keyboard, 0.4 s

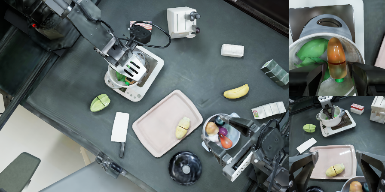R 173 527 -30, -63 54 56, 73 19 65, 65. L -50 664 139, 23 97 -11, 75 -25 -61, 34. Camera 731, -1 99 10, 100 1 0

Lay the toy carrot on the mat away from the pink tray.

L> d2 f8 w1 i1 q1
